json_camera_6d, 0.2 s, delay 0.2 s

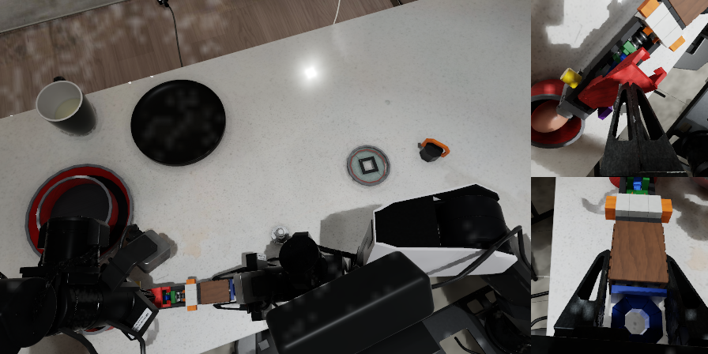R -75 195 621, -93 21 30, -11 -94 32, 36. L -179 186 558, 24 27 93, 78 53 -35, 0. Camera 718, 0 -32 -95
{"right": {"position": [-0.075, 0.195, 0.621], "rotation": [-0.348, -0.265, -0.899, -0.109, -0.941, 0.320], "gripper": 0.036}, "left": {"position": [-0.179, 0.186, 0.558], "rotation": [0.585, -0.807, 0.083, 0.776, 0.527, -0.347], "gripper": 0.000}}

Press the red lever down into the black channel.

{"right": {"position": [-0.075, 0.195, 0.621], "rotation": [-0.348, -0.265, -0.899, -0.109, -0.941, 0.320], "gripper": 0.000}, "left": {"position": [-0.157, 0.191, 0.578], "rotation": [0.595, -0.799, 0.089, 0.766, 0.529, -0.365], "gripper": 0.000}}
